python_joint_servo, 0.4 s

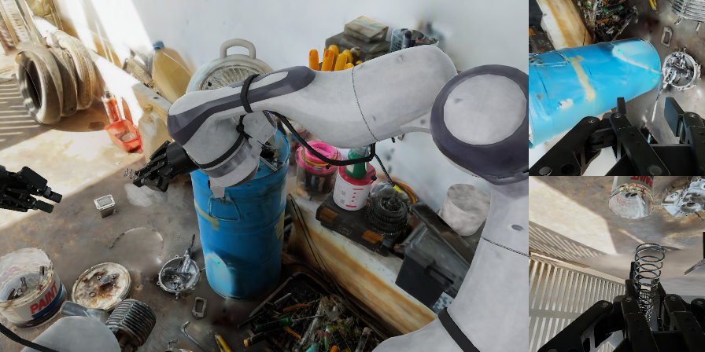R joints -26 39 72 -121 39 172 -102, 504 249 590, 11 82 -57, -99 3 -14, 21. L joints 66 29 -29 -105 -27 102 46, 499 470 516, 9 -74 -67, -1 67 -74, 43. Camera -110 5 1150, 74 -4 -67, -3 -100 2
right.servo_j([-0.452, 0.680, 1.261, -2.112, 0.680, 2.994, -1.782])
right.gripper.move(0.021)
left.servo_j([1.146, 0.502, -0.505, -1.831, -0.474, 1.789, 0.799])
left.gripper.move(0.043)

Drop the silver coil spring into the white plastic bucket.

right.servo_j([-0.383, 0.733, 1.219, -2.042, 0.655, 2.964, -1.791])
right.gripper.move(0.000)
left.servo_j([1.179, 0.465, -0.565, -1.836, -0.584, 1.663, 0.874])
left.gripper.move(0.042)
